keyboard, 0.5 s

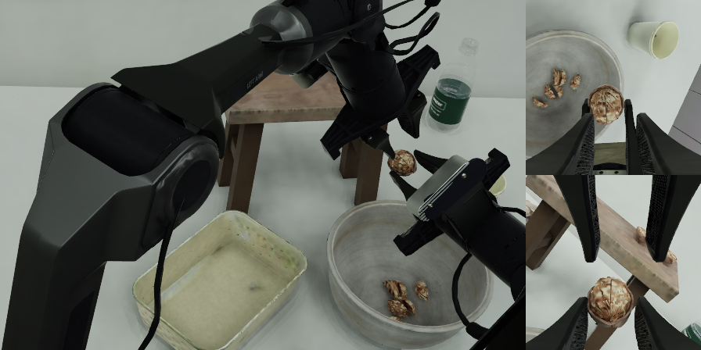R 241 514 590, -45 18 88, 68 -57 46, 31. L 214 471 594, 51 83 23, 68 -56 47, 28. Camera 718, 9 68 73, 99 -13 0

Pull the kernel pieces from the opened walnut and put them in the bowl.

R> x11 L> x1
